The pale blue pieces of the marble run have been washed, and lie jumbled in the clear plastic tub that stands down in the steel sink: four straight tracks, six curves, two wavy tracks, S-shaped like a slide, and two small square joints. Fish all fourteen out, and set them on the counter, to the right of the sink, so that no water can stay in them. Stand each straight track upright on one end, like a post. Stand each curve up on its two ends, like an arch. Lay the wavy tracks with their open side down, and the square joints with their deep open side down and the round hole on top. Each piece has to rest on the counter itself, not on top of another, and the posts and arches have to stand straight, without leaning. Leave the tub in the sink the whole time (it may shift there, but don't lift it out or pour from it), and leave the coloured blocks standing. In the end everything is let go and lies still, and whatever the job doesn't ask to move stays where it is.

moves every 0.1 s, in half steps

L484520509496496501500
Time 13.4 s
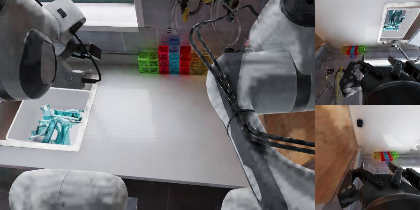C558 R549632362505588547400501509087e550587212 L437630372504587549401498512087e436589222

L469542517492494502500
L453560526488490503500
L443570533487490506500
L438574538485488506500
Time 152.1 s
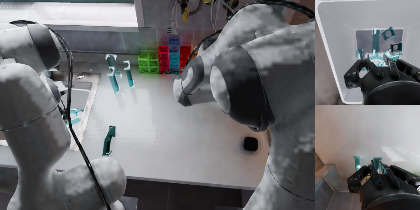C558 R530717399499598521400497508023e541572309 L369756391498600494401499516054e412597344

R503520510 L494510508499510498500
R501522510 L496506507499508498500
R501518510 L496504507498508499500
R501514512 L496504507498508499500
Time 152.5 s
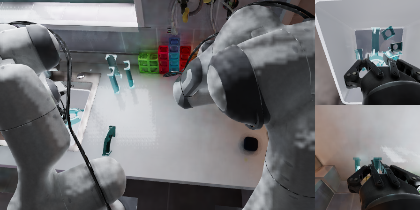C558 R530719398499598521400498508023e540572310 L369756392498600494402500518054e411598344

R501508512 L497504505498506499500
R501504512 L501504502
R499504513 L501504498
R499504513 L503502497
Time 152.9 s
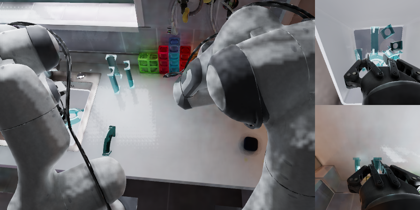C558 R530719399499598522400497508023e540573310 L368757392498600494402500520054e411599344

R501504510 L501498498
R500504508
R500502506
R499500504
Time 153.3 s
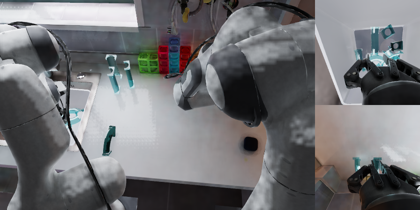C558 R530720400499597523400497508023e540573311 L368757392499600493402500520054e411599344

hold
hold
hold
hold
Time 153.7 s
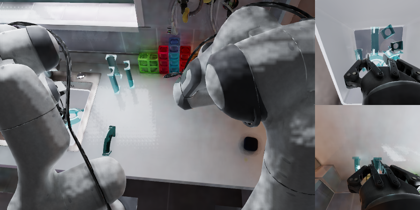C558 R530720400499597523400497508023e540573312 L368757392499600493402501520054e410599344

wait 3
R499510498499500498490 L496520487
R499518498499500496490 L491542474500496500500
R499524498 L487556468
R498524501498500494490 L487566468
R496522501 L489566482
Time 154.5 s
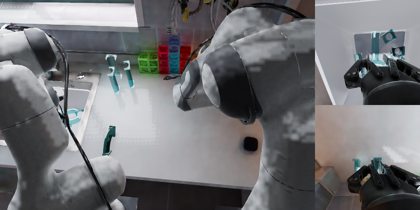C558 R530723399500598522400499508023e539575313 L367762387500600491402502518054e408602345

R497520503 L493562496505498503500
R499518502 L494554508505498505500
R499516504 L496546514507500504500
R499516502 L494540514507500504500
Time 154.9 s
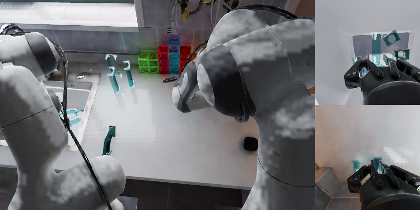C558 R530726399501598521400500507023e537576315 L367768385500600491402502518054e406606347

R497516503 L496536514505498503500
R497512503 L493534512505498503500
R497506503 L493534512505498503500
R498506501 L493534510505498503500
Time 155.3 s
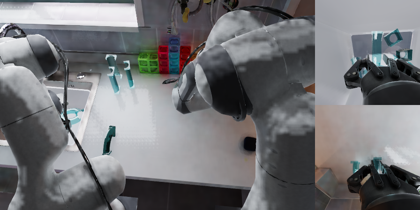C558 R530727400502598522400500507023e537577316 L367771385500600490402502518054e405609348

R498504499 L494534510507498502500
R498504499 L494530510507498502500
R498504499 L495524512507498502500
R498504499 L495518512505498503500
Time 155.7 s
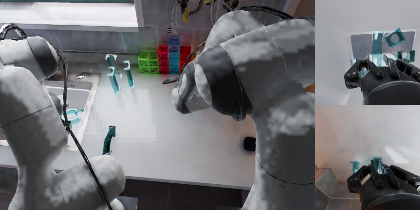C558 R530727400502597522400500508023e536577316 L367774385500600491402502518054e404611348

R499504498 L495514512505498505500
R499504498 L495514512505498505500
R499504498 L496514509505498503500
R499504498500500500516 L498514507505500503460
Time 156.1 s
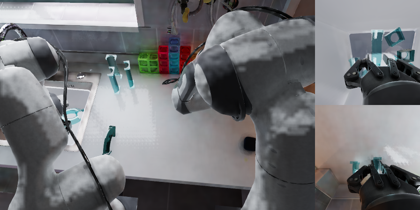C558 R530727400502597523400500509023e536577316 L366774386500600492402501517053e404611348

R499504498500498500516 L500510506502500501460
R499504498500498500516 L499506504502500501460
R501504498500498500515 L499500502501500502460
R502498501500500500506 L500500500500500500462
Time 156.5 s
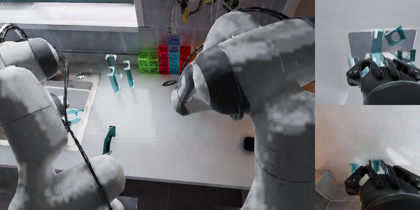C558 R530728399502598522400500508039e536578317 L366775387499600493401500517037e404612349

R503490503 L500500500500502500462
R503490503 L500500500500500500462
R501492504
R501492502
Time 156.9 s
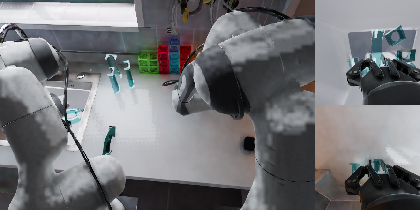C558 R530728400502597522400500508039e536578317 L366775387499600493402500517037e404612349

R500492500
R499494498
R499494498
R501494498
R501496496
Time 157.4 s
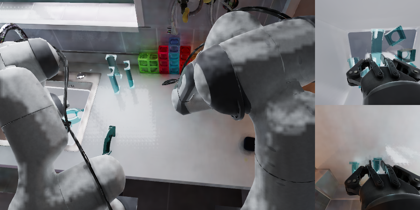C558 R530728400501597523400500508039e536578317 L366775387499600493402500517037e404612349

R501498496
R503500495
R502500493
R502500493
R502500493
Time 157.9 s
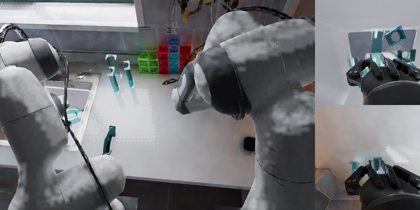C558 R530727400502597523400500509039e536578317 L366775387499600493401500517037e404612349

R501500496
R501500496
hold
hold
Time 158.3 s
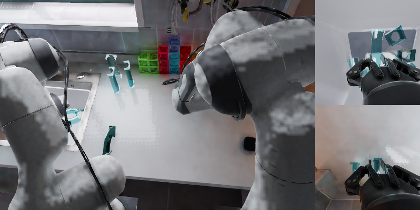C558 R530727400502598522400500509039e536577316 L366775387499600493401500517037e404612349

hold
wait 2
R498470494 L502480506
R498440486 L502460514
R482412472496500507500 L505420526501496502490
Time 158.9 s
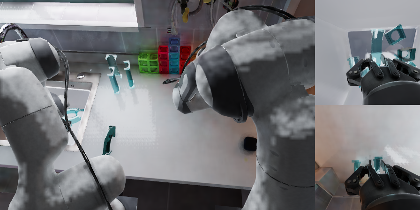C558 R531724399502598522400501507039e538575314 L366774388499600494402500518037e405611349

R465398458490502517500 L509384531501490502490
R445416451483502528518 L519364515503474503490
R434440450479502535518 L529358494503462503490
R445466466483500530514 L532388474502466501490
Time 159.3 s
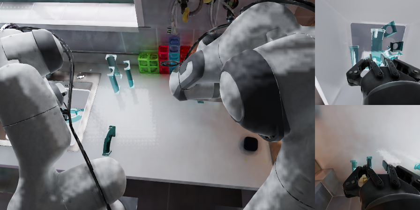C558 R523712393491599513401490509054e544569303 L366760395495600498400495507037e411603347

R442476473483502530500 L541396460502462499490
R435476477482504532500 L543398455504456499490
R426470479483504534500 L549392453506452490490
R423462486483504536500 L555386453505454482490
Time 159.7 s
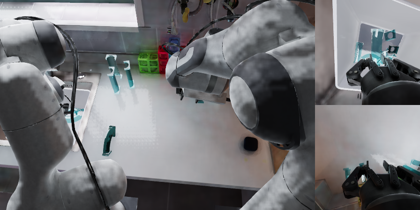C558 R515709387477597503404477513056e546567300 L370749393496600501401496486037e417592342

R438468494489504528500 L550400457505464480490
R439466496489506528500 L557400457502468470490
R434464494487506529500 L563400459502470462490
R444470499491506526500 L554418464501478466490
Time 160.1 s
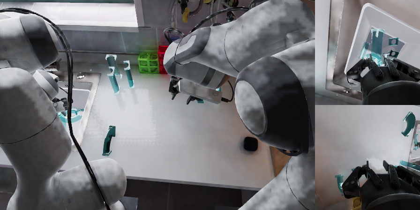C558 R506703383465594497408466517056e547566298 L376738390507600503405508471037e418583334

R439466498489506528500 L557414465502480462490
R432462496488508530500 L563412464502482456490
R423456492484508533500 L570408462500484448490
R419450492484510533500 L570402462501486446490
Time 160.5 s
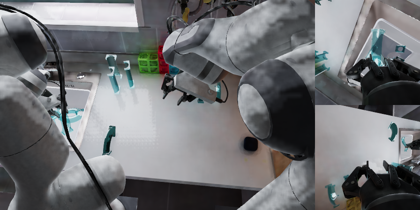C558 R497698379453588491413456523056e548565296 L384729386527596504412527460037e417578326

R417448492483510534500 L569402466501488444490
R419448492481510536500 L567404471501488444490
R419450492480512539500 L568408475501488444490
R419452494478512541500 L568412477501488444490
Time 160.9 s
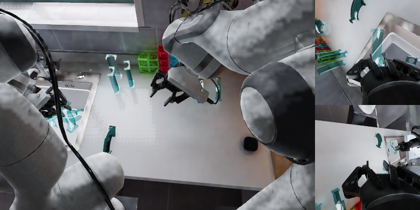C558 R485690375438577483423445532056e548565295 L394718382552585507426549453037e416574319

R424454494479512543500 L571418478501488444490
R426458496477512544500 L571420478501486444490
R435466499478512541500 L573424479501484444490
R443476504478512539500 L575426479499484444490
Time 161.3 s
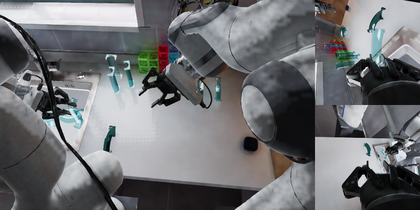C558 R476682370423560477437435542056e548565296 L404709380573568512447566448037e413574317

R451486510481512536500 L578432480498484447490
R458494514481512536500 L581438477495482445490
R463500517483510534500 L587446478491482446490
R467502517484510532500 L589450477489480445490
